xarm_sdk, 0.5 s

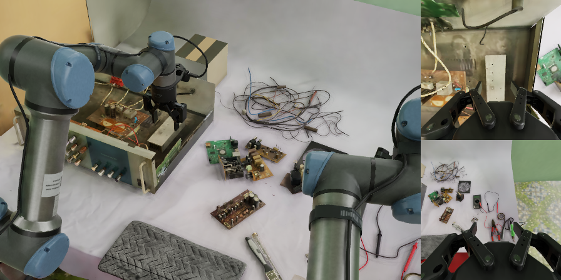R 370 -467 401, 45 -1 -89, -2 -100 0, 87. L 623 280 62, -1 0 -100, 0 -100 0, 73. Camera -581 -507 1307, 65 34 -68, 46 -89 0
right.set_servo_cartesian([369.8, -467.4, 400.9, 179.7, -26.9, -0.8])
right.set_gripper_position(847)
left.set_servo_cartesian([622.9, 280.5, 62.3, -179.8, 0.3, 0.0])
left.set_gripper_position(705)

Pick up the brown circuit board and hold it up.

left.set_servo_cartesian([604.7, 246.9, 155.8, -182.5, -6.3, -13.5])
left.set_gripper_position(846)
